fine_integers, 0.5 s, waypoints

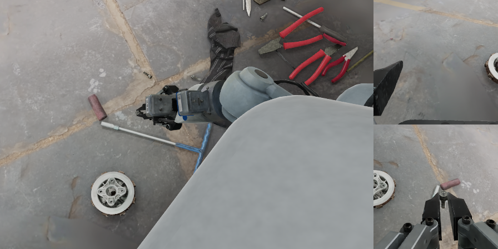R 378 -184 243, 66 31 -68, 64 -71 30, 10. L 295 202 237, 80 -14 -58, -16 -99 1, 101. Camera 88 28 1203, 19 -25 -95, -80 -61 0
37832,-18372,24287,-26119,-12010,-12434,1006,29486,20208,23678,27128,-2196,13965,10140

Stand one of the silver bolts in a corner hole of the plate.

37881,-3337,17366,-22806,-10556,-13441,0,29486,20208,23678,27128,-2196,13965,10140
